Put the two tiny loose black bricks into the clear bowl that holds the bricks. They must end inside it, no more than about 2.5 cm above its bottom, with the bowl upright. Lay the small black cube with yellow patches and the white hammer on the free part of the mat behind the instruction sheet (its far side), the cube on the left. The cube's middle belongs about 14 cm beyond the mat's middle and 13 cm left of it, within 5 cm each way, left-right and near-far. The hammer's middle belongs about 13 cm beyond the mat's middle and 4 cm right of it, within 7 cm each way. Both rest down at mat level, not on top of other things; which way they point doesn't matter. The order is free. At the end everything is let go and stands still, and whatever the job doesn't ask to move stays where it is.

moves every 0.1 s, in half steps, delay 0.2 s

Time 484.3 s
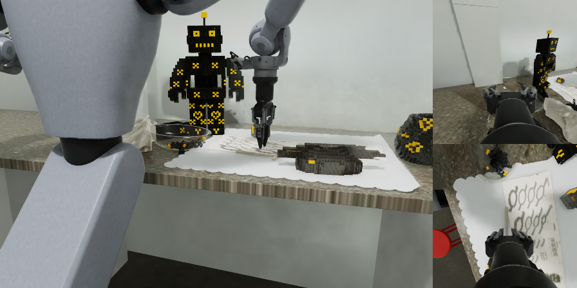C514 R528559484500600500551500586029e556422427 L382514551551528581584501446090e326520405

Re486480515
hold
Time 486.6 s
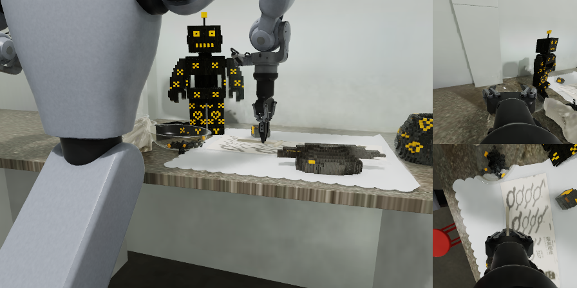C514 R529556487501600501551499586009e544408438 L382514551551528581584501446090e326520405

R516494526
R531490551
R534488564
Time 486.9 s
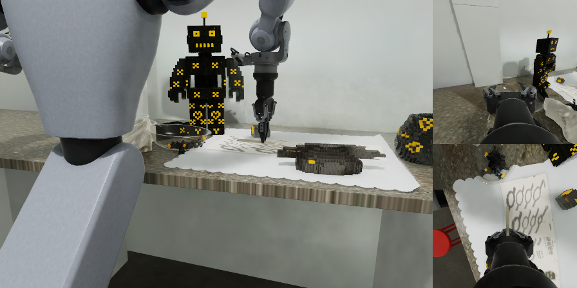C514 R529556488500600500551499586009e543408439 L382514551551528581584501446090e326520405

R538492562502496500492
R544494561
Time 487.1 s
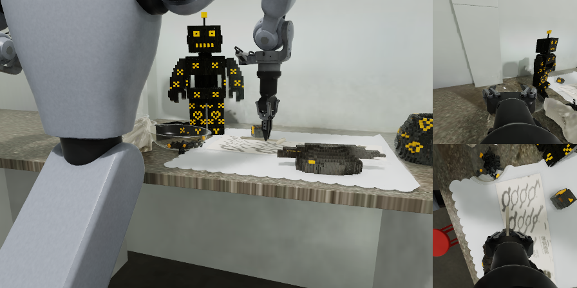C514 R532555493500600500551500586009e542408441 L382514551551528581584501446090e326520405

R550494563500496498492
R530494543
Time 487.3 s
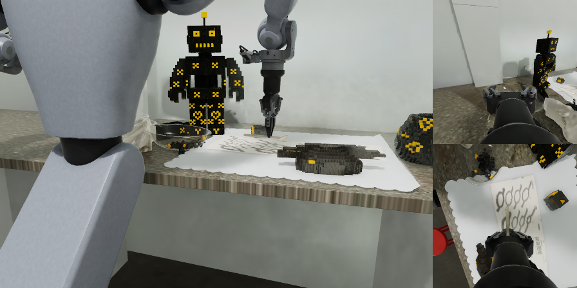C514 R537554500499600500550500587009e542409445 L382514551551528581584501446090e326520405

R534496540502496498492
R544500544500494500492
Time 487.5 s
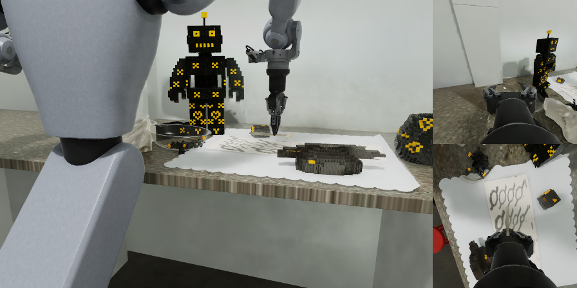C514 R541554505501600500549499587009e541410447 L382514551551528581584501446090e326520405

R555500554500494500492
R536500540
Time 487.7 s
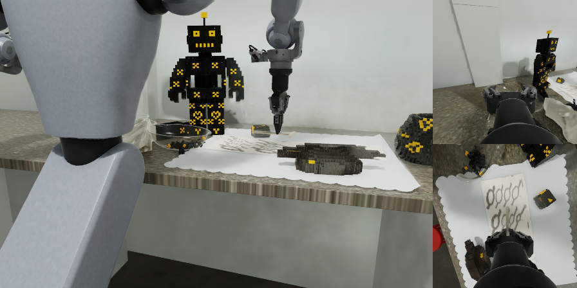C514 R543554507500600500547500588009e541411449 L382514551551528581584501446090e326520405

R538500538502498498492
R546500545502494500492
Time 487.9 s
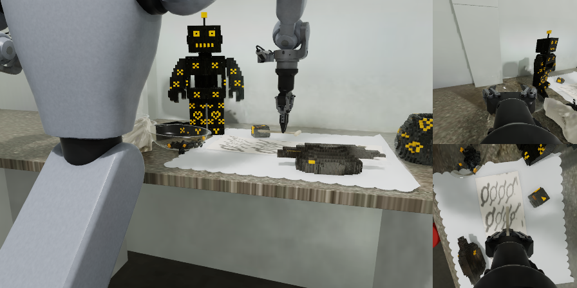C514 R549554512500600500546500589009e541414452 L382514551551528581584501446090e326520405

R557500552502494500492e508534525
R539500536
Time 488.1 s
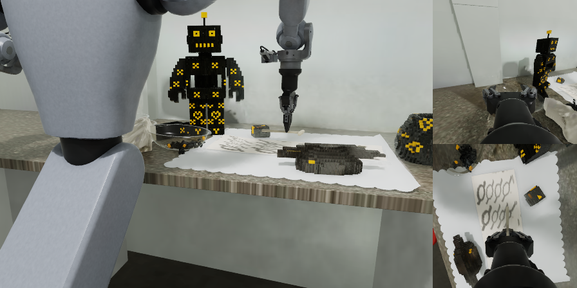C514 R553554516500600500544500590009e542416454 L382514551551528581584501446090e326520405

R536502538502496498492
R544502544500494500492
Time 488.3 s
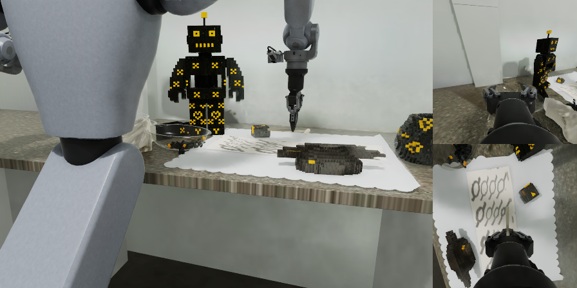C514 R557554519500600500543500590009e542419456 L382514551551528581584501446090e326520405

R555502552500494500492
R538500538
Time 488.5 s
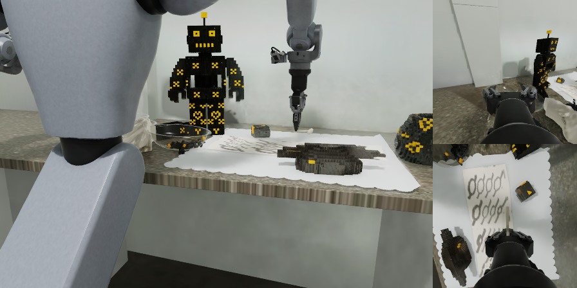C514 R561555522500600500541500591009e542421458 L382514551551528581584501446090e326520405

R536508538
R542518544502496500492
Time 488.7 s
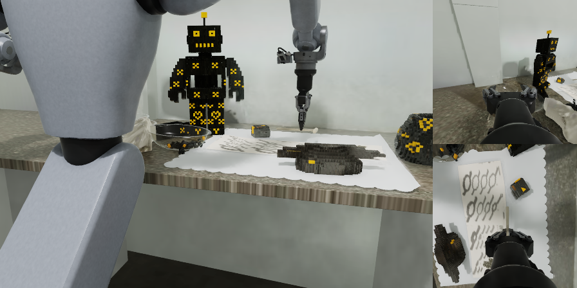C514 R567555527500600500540500592009e542426462 L382514551551528581584501446090e326520405

R542518542
R533522533
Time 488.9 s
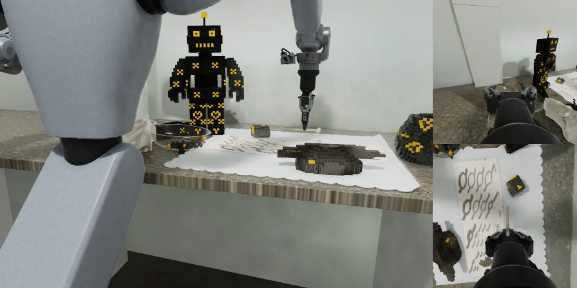C514 R571557531499600500539500592009e542430465 L382514551551528581584501446090e326520405

R523528532
R514528521
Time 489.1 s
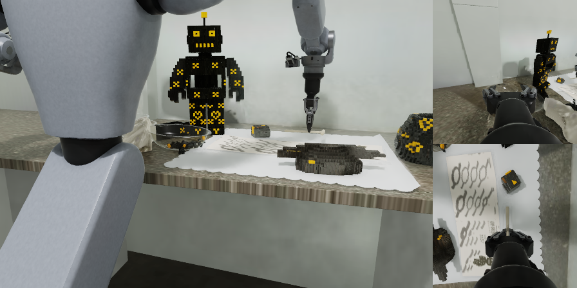C514 R574558533500600500539500592009e542434467 L382514551551528581584501446090e326520405

R508522517
R503516512
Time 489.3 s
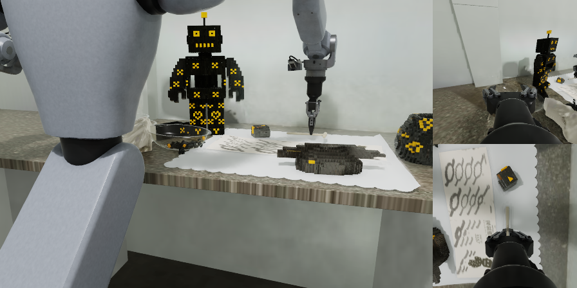C514 R577561535500600501539500592009e542438469 L382514551551528581584501446090e326520405

R499514510
R497508508500498500520
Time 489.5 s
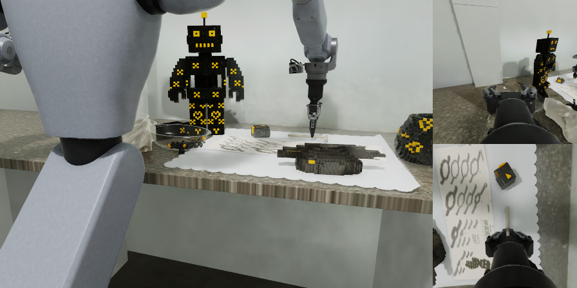C514 R578563536500600501539499592009e542441470 L382514551551528581584501446090e326520405

R495502508500498500520
R494482503500498500516
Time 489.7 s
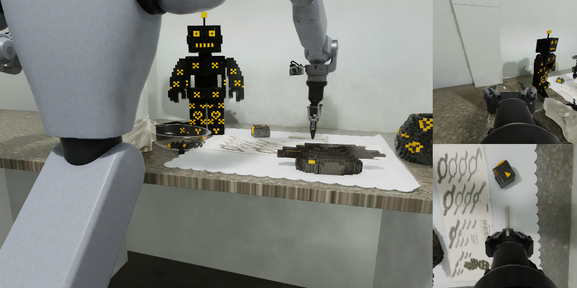C514 R578565537500600501539499592010e542443471 L382514551551528581584501446090e326520405

R496462502
R503432492e511454469
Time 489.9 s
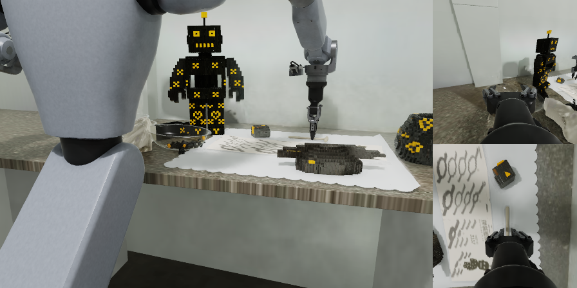C514 R578564537500600500539500592026e542442471 L382514551551528581584501446090e326520405

R508414481e514442457
R502414482
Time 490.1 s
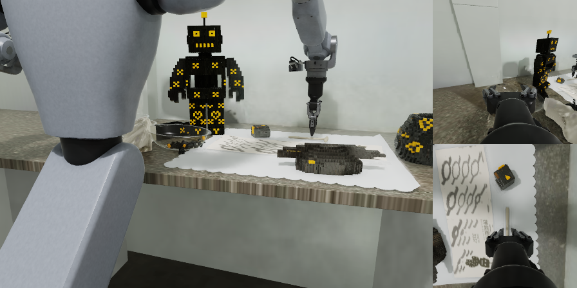C514 R578559536501600500538500592028e542439469 L382514551551528581584501446090e326520405

R502426478
R502460482
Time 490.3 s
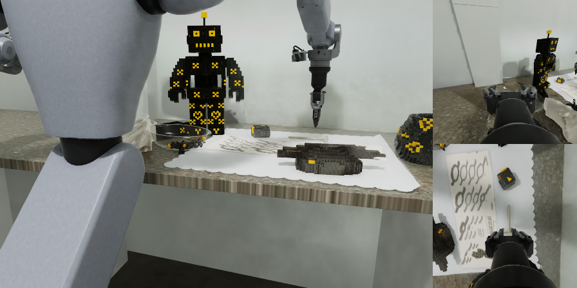C514 R580551534501600500538500592028e544434465 L382514551551528581584501446090e326520405

R498488496
R494502499
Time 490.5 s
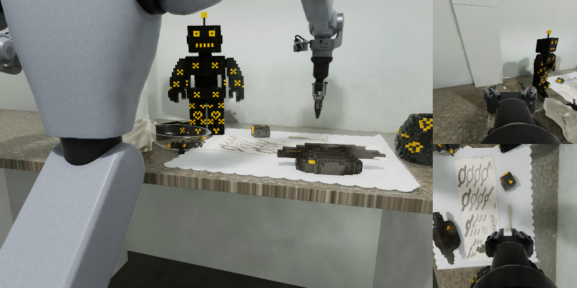C514 R580544532500600501538499592028e544429462 L382514551551528581584501446090e326520405

hold
hold
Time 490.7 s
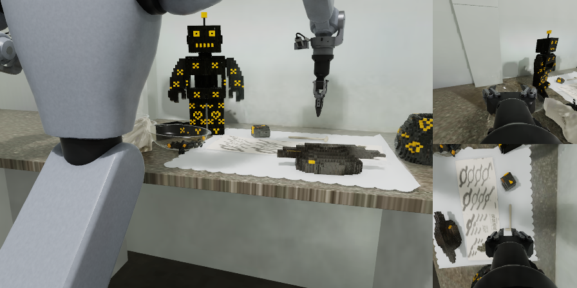C514 R580543531500600501538499592028e544428461 L382514551551528581584501446090e326520405

hold
hold
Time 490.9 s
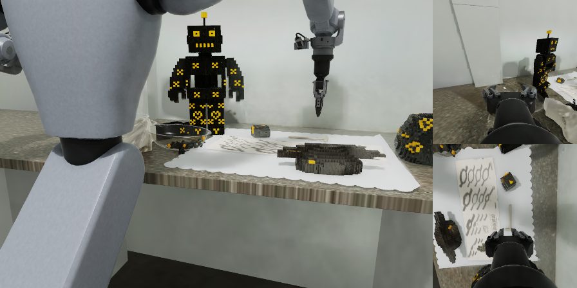C514 R580543531500600501538499592028e544428461 L382514551551528581584501446090e326520405

hold
hold
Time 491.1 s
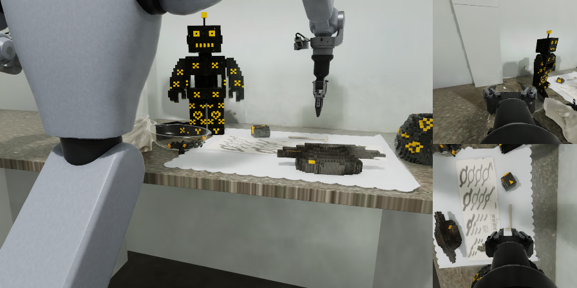C514 R580543531500600500538499592028e544428461 L382514551551528581584501446090e326520405

hold
hold
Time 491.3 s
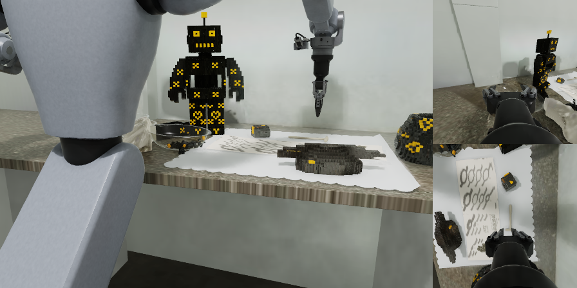C514 R580544531500600500538500592028e544428461 L382514551551528581584501446090e326520405

hold
hold
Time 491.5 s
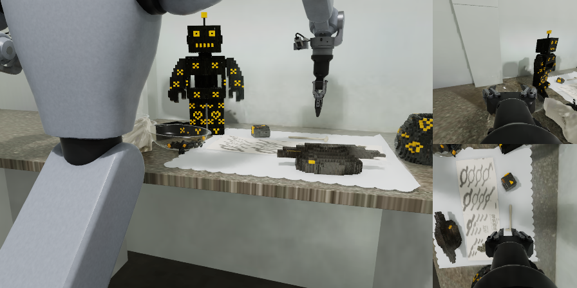C514 R580544531500600500538499592028e544428461 L382514551551528581584501446090e326520405

hold
hold
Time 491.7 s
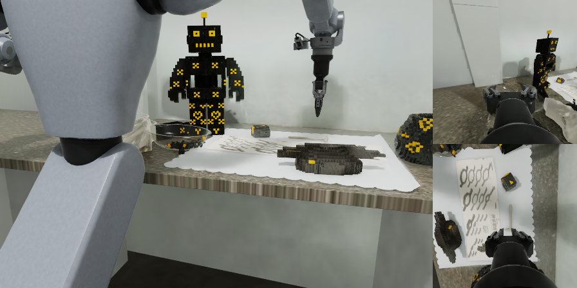C514 R580544531500600500538499593028e544428461 L382514551551528581584501446090e326520405

done
